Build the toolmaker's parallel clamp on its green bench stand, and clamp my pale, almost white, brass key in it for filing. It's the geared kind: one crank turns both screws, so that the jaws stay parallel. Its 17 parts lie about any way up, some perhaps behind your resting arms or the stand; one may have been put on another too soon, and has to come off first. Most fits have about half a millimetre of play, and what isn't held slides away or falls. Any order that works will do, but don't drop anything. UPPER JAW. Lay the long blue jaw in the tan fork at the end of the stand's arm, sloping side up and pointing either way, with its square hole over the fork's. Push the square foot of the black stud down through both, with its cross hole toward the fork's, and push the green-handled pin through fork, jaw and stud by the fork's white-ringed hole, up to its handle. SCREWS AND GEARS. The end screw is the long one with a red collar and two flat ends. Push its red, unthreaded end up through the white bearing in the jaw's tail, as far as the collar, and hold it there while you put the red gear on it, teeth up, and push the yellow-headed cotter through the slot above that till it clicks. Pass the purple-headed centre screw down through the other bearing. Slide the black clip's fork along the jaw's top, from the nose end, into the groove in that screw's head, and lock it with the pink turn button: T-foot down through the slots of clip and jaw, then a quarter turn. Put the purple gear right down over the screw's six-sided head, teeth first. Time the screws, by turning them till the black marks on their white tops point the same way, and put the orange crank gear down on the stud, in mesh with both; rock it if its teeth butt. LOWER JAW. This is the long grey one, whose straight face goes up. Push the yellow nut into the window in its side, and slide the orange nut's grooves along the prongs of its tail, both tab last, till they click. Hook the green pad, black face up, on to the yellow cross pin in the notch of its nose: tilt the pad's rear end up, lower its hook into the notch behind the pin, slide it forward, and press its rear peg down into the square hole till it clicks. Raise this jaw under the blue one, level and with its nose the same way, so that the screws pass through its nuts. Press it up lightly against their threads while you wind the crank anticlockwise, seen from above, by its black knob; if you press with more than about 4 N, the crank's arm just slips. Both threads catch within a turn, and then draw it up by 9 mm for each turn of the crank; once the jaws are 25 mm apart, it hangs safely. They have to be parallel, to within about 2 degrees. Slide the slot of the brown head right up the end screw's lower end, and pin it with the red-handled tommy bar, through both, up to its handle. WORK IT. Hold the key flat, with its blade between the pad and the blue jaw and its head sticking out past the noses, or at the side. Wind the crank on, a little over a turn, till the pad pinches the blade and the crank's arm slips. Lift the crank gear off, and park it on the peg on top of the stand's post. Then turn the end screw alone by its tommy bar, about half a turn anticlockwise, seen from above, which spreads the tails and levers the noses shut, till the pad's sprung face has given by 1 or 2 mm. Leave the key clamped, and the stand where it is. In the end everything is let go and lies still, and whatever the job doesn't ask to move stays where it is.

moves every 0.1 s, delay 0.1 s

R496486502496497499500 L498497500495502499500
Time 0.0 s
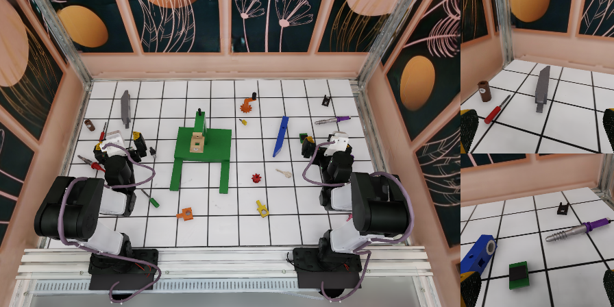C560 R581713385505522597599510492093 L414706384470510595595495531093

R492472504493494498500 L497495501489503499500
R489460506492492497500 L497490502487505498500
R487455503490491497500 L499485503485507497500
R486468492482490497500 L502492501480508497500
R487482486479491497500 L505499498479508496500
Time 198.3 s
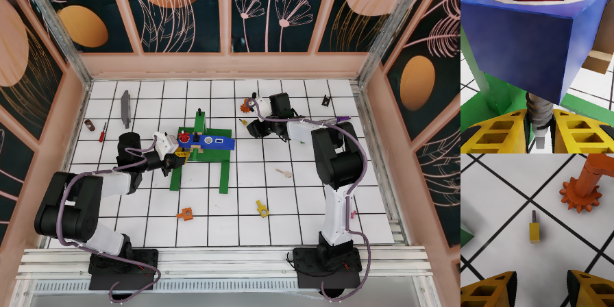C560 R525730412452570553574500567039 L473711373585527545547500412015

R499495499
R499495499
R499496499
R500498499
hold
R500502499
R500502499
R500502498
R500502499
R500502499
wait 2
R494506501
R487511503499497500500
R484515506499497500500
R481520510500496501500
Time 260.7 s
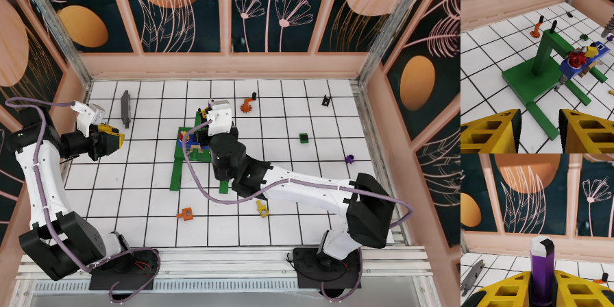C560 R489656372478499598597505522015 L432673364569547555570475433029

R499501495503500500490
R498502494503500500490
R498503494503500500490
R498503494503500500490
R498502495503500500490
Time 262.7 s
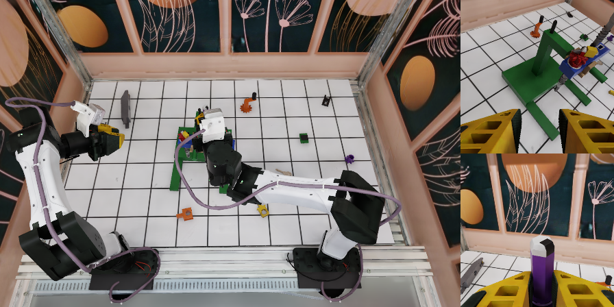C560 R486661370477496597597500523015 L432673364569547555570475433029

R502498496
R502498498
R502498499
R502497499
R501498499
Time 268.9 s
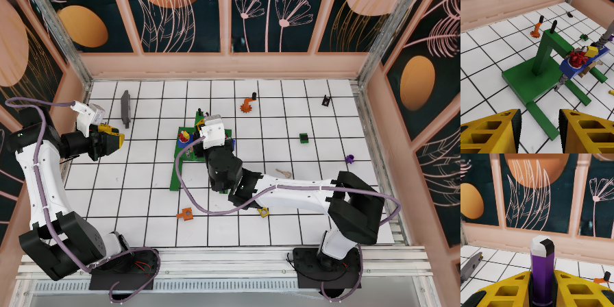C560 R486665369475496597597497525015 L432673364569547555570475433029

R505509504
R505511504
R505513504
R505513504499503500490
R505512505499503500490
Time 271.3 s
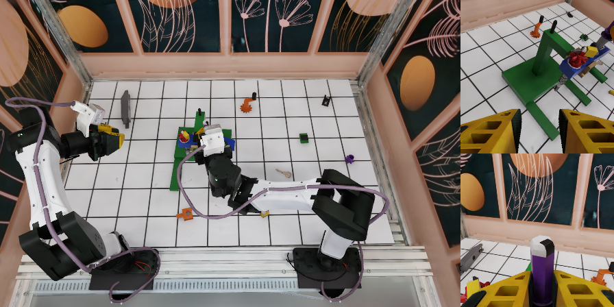C560 R485675369474497597597497526015 L432673364569547555570475433029

R504511501
R504511501
R504511501
R504511501
R504511501
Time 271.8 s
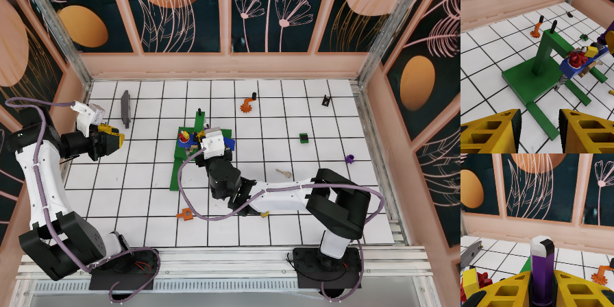C560 R485678369474497597597497525015 L432673364569547555570475433029

R504511501
R503512501
R503515500
R503515500
R503512500
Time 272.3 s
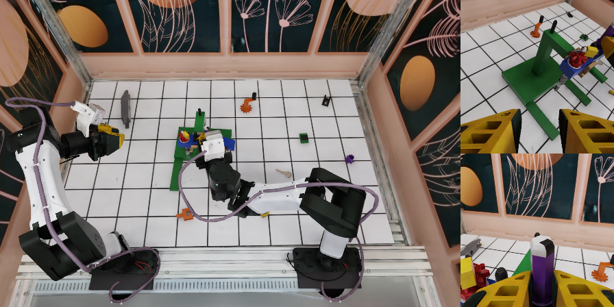C560 R486681369475496597597498525015 L432673364569547555570475433029

R503512500
R503513500
R503512500
R503510500
R503508500
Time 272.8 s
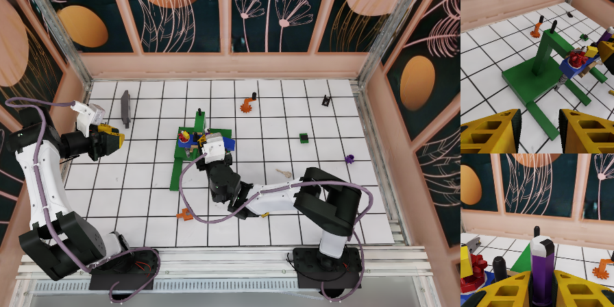C560 R486684369475496597597498525015 L432673364569547555570475433029

R503507500
R503506500
R503506500
R503506500
R503506500
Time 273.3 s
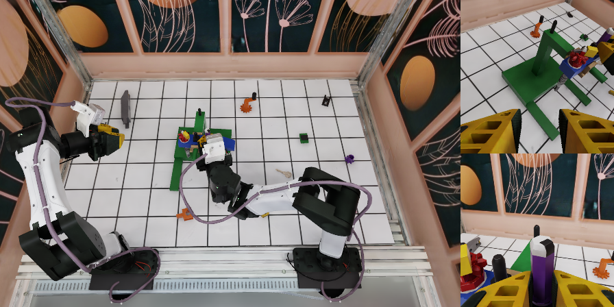C560 R486685369475496597597499525015 L432673364569547555570475433029

R502506500
R503509502498502497490
R503512503497502495490
R503515503497502493490
R502516504496501492490
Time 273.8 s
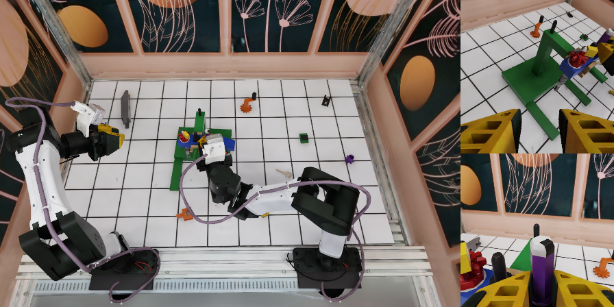C560 R486685369476496597597499524015 L432673364569547555570475433029

R502516504496501492490
R502520504495501490490
R502523504495501488490
R502522504495501488490
R502524504495501489490
R502526504495501489490
R502526504495501489490
R502526504495501489490
R502526504495501489490
R502526504495501488490
R502526504495501488490
R502526504495501488490
R501525504495501489490
R501526504495501489490
R502511503498501494515
R503497503500501500515
R503497503500501500512
R503492503
R503492503
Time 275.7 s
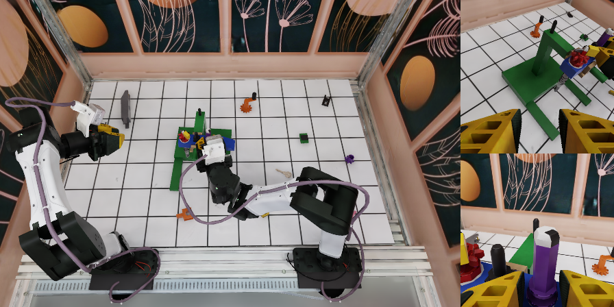C560 R486687369476497597597498524028 L432673364569547555570475433029

R503492503
R503492503
R502492502
R502492502
R502493502
R502493502
R502493502
R502493502
R501494501
R499494499
R499494499
R499494499
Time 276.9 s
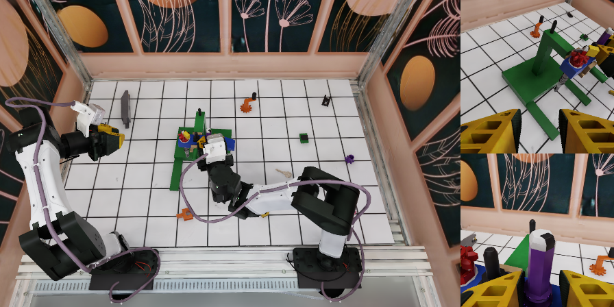C560 R487687370477497597597497523028 L432673364569547555570475433029

R499495499
R499495499
R499495499
R499495499
R499495499
R499495500
R499495500
R499495500
R499496500
R499498500
hold
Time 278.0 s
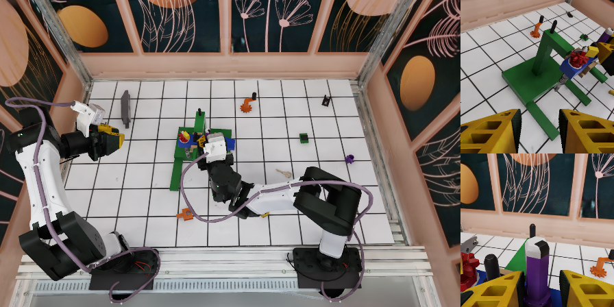C560 R487685369476496597597498524028 L432673364569547555570475433029

R500503501
R500503501
R500503501
R506500487498499501500
R513498474497498502500
R518497465496497502500
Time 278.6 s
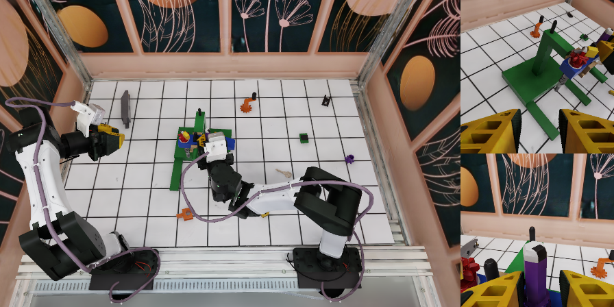C560 R487683369477495597597501523028 L432673364569547555570475433029

R529501474491497501500
R537509490487498499500
R544515501484498498500
R532523503486497494500
R528536505484497492500
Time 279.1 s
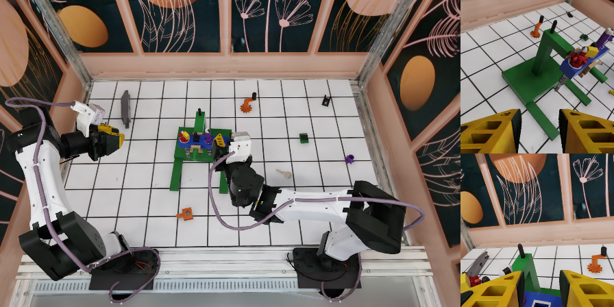C560 R501671362477496597596518523028 L432673364569547555570475433029

R527546506481497490500
R534550508479498490500
R527542505483498491500
R525543505483499492500
R526549507481500491500
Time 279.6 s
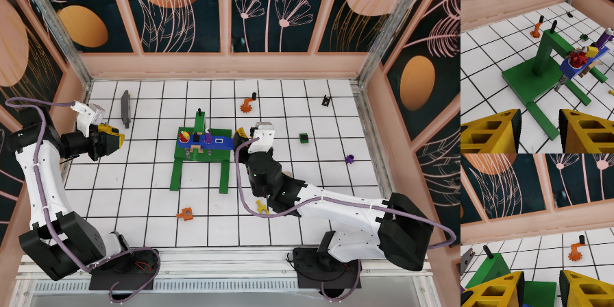C560 R514673368481509598596523516028 L432673364569547555570475433029

R533550511479502491500
R526542506483501492500
R524539507483501493500
R525538510483503494500
R532537516481505495500
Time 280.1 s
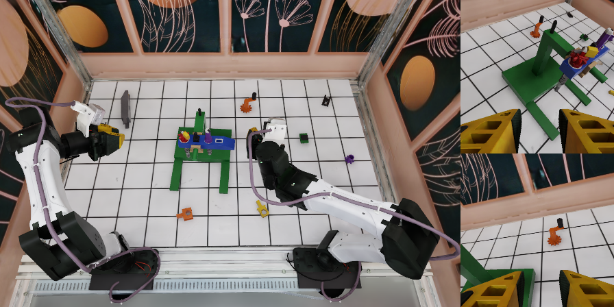C560 R525681374488524596597522506028 L432673364569547555570475433029

R522529511485503495500
R518527512485503496500
R518531516484503495500
R526534522482506495500
R519530515484503495500
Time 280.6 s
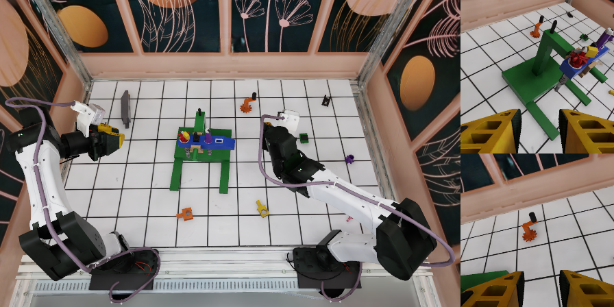C560 R536686382499535594597522492028 L432673364569547555570475433029

R517529514485502496500
R518529517485502496500
R524531525484504496500
R517528516486502496500
R515528516486501496500
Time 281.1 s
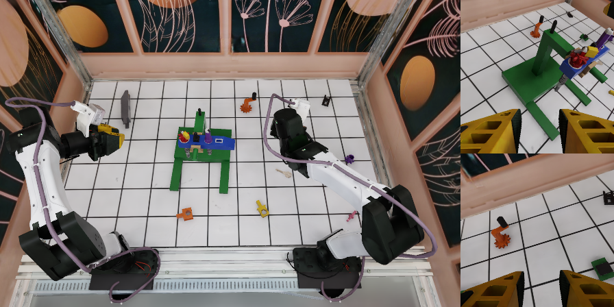C560 R547690393510545589596519479028 L432673364569547555570475433029

R517528518486501496500
R522530525485502496500
R518528516487501496500
R516529515487499496500
R517530517487499496500
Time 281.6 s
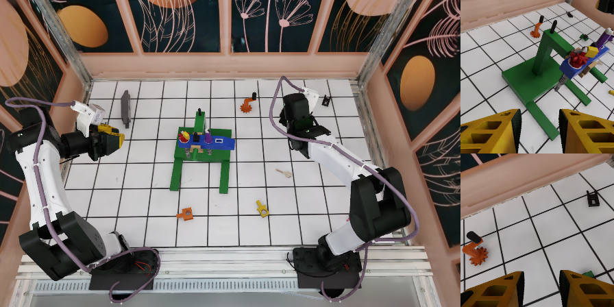C560 R556694403517551584594517470028 L432673364569547555570475433029

R521532525486499496500
R517530516487499496500
R516531515487498496500
R517532516487497496500
R521535523487498496500
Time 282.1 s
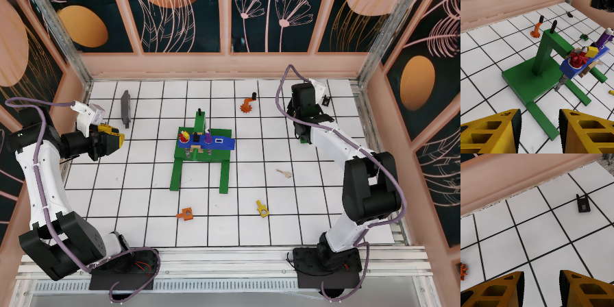C560 R564698413522556580593514465028 L432673364569547555570475433029

R518533514488498497500
R517534513488497497500
R517535515488496497500
R520537523488496497500
R517535514488497498500
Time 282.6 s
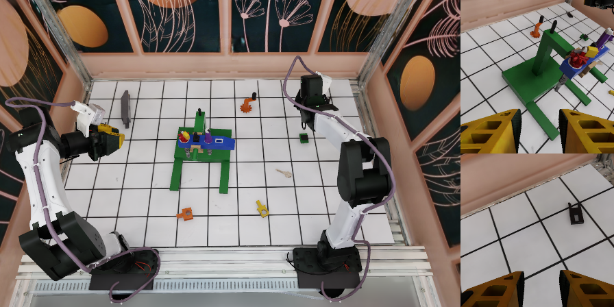C560 R573703424525559577592511462028 L432673364569547555570475433029

R517537512488497498500
R517538513488496498500
R521541519489496498500
R517539511489496498500
R519541509489496498500
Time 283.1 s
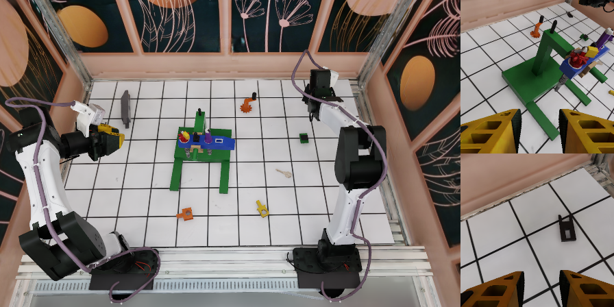C560 R583710433528561574591508459028 L432673364569547555570475433029

R518539513490495498500
R520540517490495499500
R516539511490495499500
R514538506490495499500
R510536504491495499500
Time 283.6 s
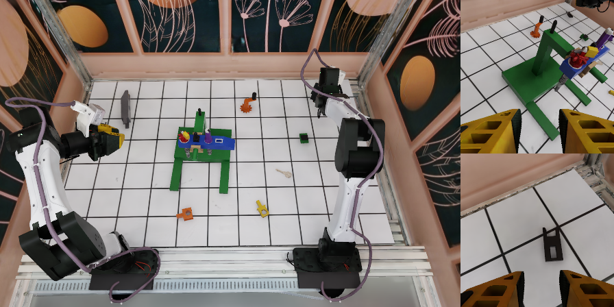C560 R593716440530563571591505458028 L432673364569547555570475433029

R508535505491495499500
R508535504491495500500
R507534502492495500500
R505532500492495500500
R503531499492496500500
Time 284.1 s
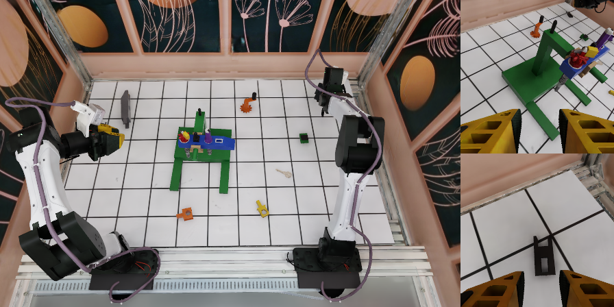C560 R597721443530564571591503459028 L432673364569547555570475433029

R502530501493496500500
R503529501493496500500
R504530500493496501500
R502528499493496501500
R500527497493496501500
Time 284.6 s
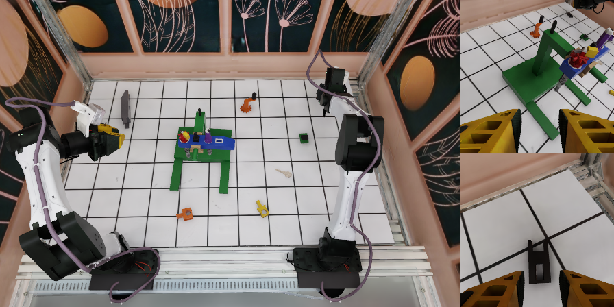C560 R599723445530564570591502459028 L432673364569547555570475433029

R497525496493496501500
R497525496493496501500
R497525496493496501500
R497525496493496501500
R497524495493496501500
R498517495494497500500
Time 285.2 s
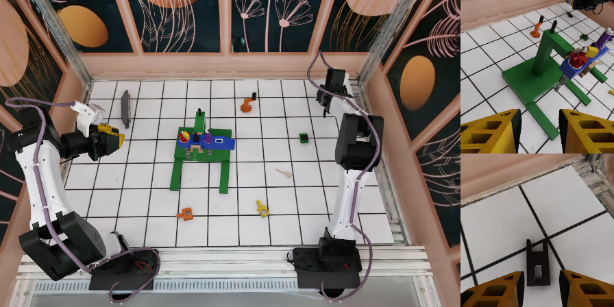C560 R599726445529566569592501461028 L432673364569547555570475433029

R499508496496499500500
R500502498
hold
hold
hold
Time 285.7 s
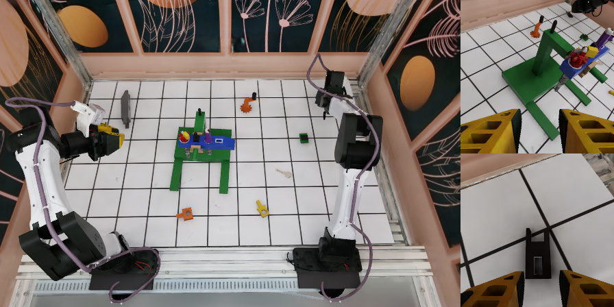C560 R599729444527569567593500462028 L432673364569547555570475433029

hold
hold
hold
R502508507501500500527
R502514512501500500527
R502517513501500500514
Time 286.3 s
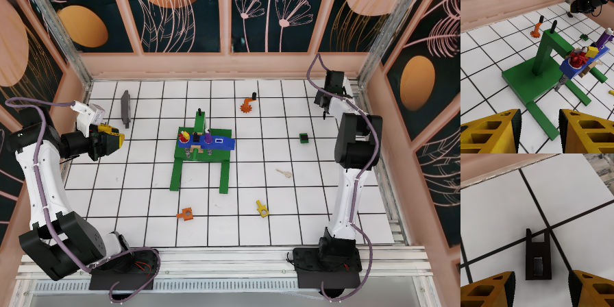C560 R599730445527569567593500462048 L432673364569547555570475433029

R503515513
R504508513
R505502514
R504500510
R503502508
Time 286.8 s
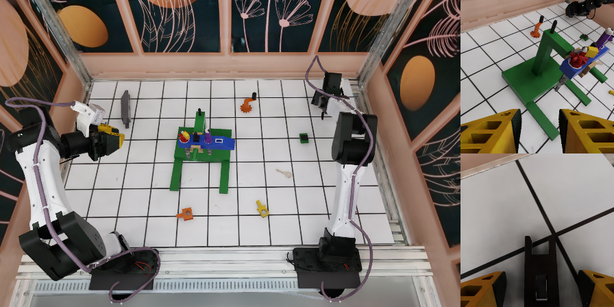C560 R600736449528570566592499462055 L432673364569547555570475433029

R502504508
R502505509
R502504508
R501503507
R501501506
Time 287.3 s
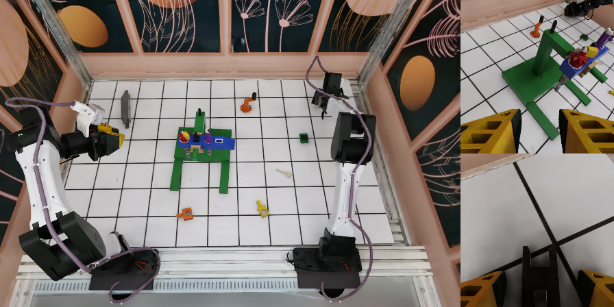C560 R601738451528569566592500462055 L432673364569547555570475433029

R500501504
R500501502
hold
hold
hold
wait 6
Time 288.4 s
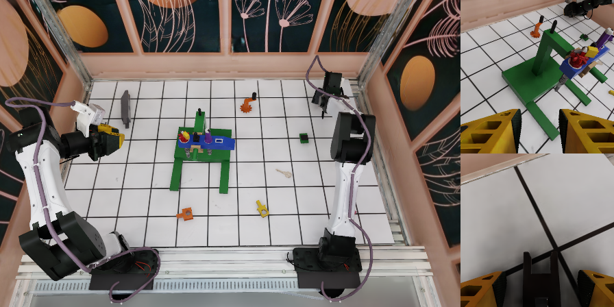C560 R602738452528569567593500462055 L432673364569547555570475433029

R500501500500501500460
R500501500500501500460
R501501499499501500465
R501501499499501500475
R500501499499501500475
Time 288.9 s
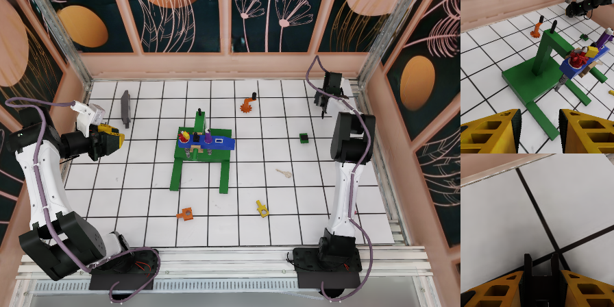C560 R601738452527568568593500463026 L432673364569547555570475433029

R500501499499501500475
hold
hold
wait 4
R501501498
R501501498
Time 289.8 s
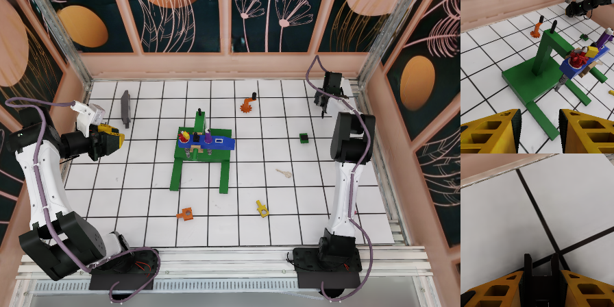C560 R601738453527568568593500463026 L432673364569547555570475433029

R501501498
R497478497500499500490
R493456496500497500490
R479446488499489500490
R467437481500482501490
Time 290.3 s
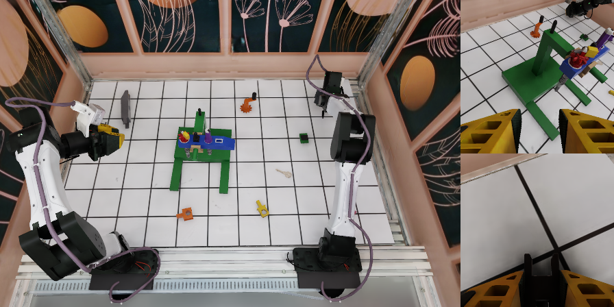C560 R601738451527571565593499462026 L432673364569547555570475433029

R456433480504476501490
R448439481505473501490
R449453484504474501490
R449463482503475501490
R450466479503475502490
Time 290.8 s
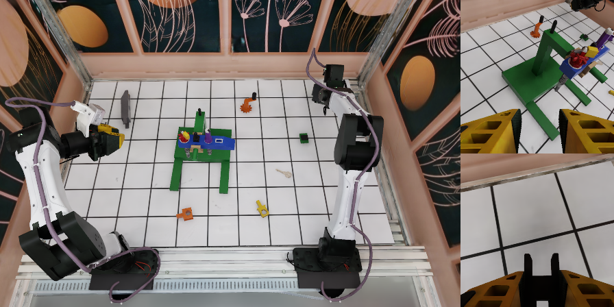C560 R590723444514572568598499481026 L432673364569547555570475433029

R452464478503476502490
R451458479505475502490
R450456478507475502490
R450459476506475502490
R449461474506475502490
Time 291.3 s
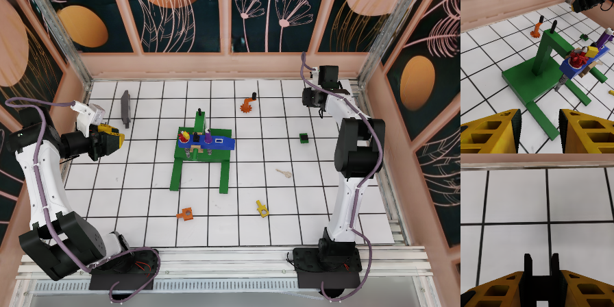C560 R577718436498573568600500504026 L432673364569547555570475433029

R449462474506474502490
R450464471505475502490
R450464470506475502490
R449464468506475502490
R450466467505475503490
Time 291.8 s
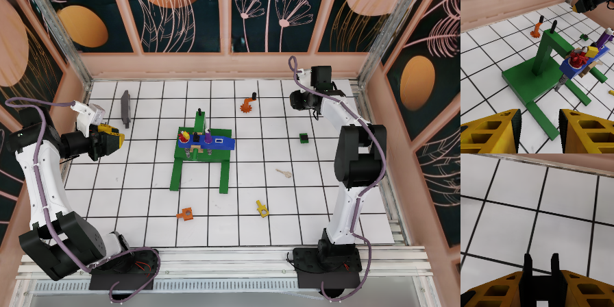C560 R562711428482573566596500527026 L432673364569547555570475433029

R451466467505475503490
R452467465505475503490
R453468463505475503490
R452468461505475503490
R453468460505474504490
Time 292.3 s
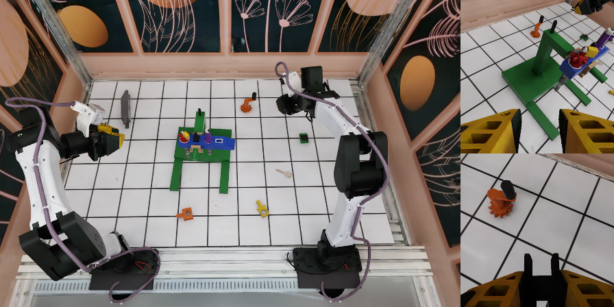C560 R548705418467572561588500548026 L432673364569547555570475433029

R454468459505475504490
R456469458505475504490
R456469456504475504490
R457470456504475504490
R459470454504475504490
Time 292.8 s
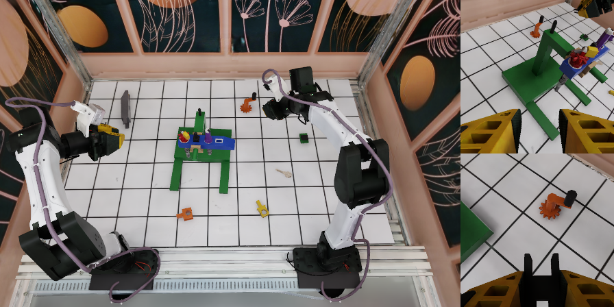C560 R534699407453572552574499567026 L432673364569547555570475433029

R459469453504475505490
R461468453504475505490
R461467453504475505490
R462466452504474505490
R464463454505475506490
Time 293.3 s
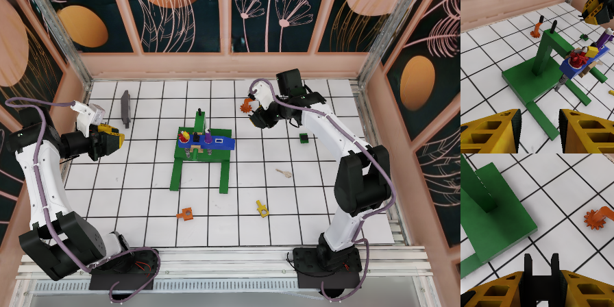C560 R521695395443573538556501583026 L432673364569547555570475433029

R464458454506475507490
R464454454506475508490
R466454456506475508490
R470457459505477507490
R474462461504479507490
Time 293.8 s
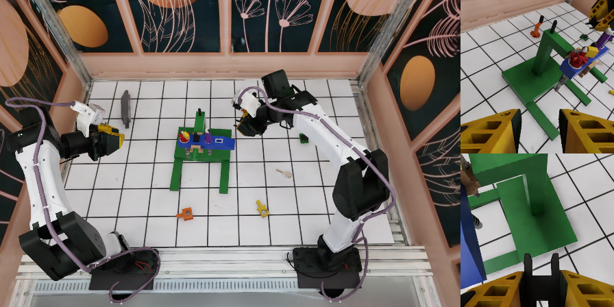C560 R510689383435572524535501594026 L432673364569547555570475433029

R476465462503479506490
R477468462502480506490
R482472470502483506490
R483485474501486506490
R484494478500488506490
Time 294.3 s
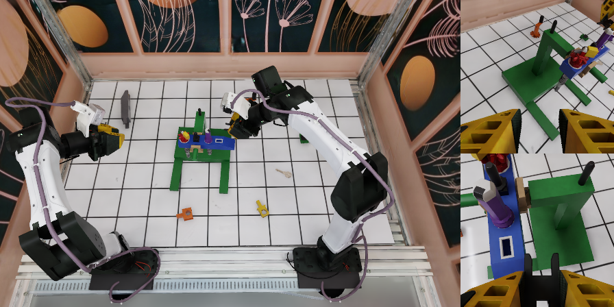C560 R504682375432572515520499598026 L432673364569547555570475433029

R483497480499489506490
R483500481499489505490
R484502484499490505490
R485502484499490505490
R485500485500491506490
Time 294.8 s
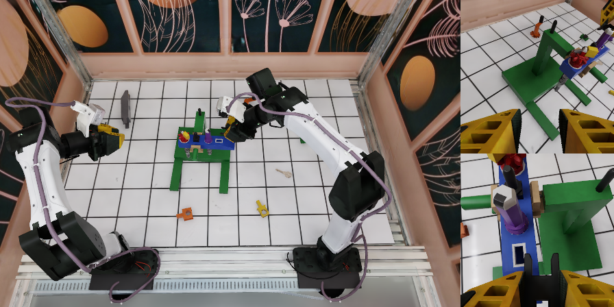C560 R501684372432572511515499599026 L432673364569547555570475433029

R485500485500491506490
R485501485500491506490
R485501486500491506490
R487500488500492506490
R488497489501492507490
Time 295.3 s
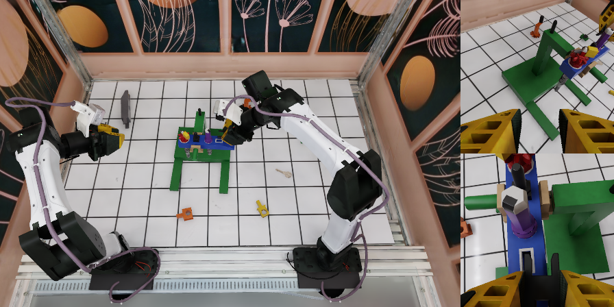C560 R499686371432573508512501599026 L432673364569547555570475433029

R489496490501493507490
R489495490501493507490
R489495490501493507490
R491494491501494507490
R494492493502495505490
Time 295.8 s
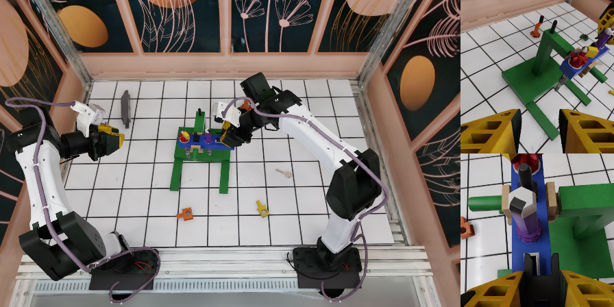C560 R498687370430572505509501600026 L432673364569547555570475433029

R497492496502497504490
R498491498502499503490
R500493498
R501494498
R502494498
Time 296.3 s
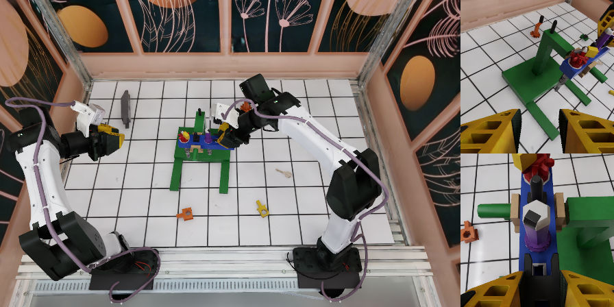C560 R496686369427569503505501600026 L432673364569547555570475433029

R502496499
hold
hold
R501502500
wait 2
R499503501
R498505501
R497507501
R496509501499500499490
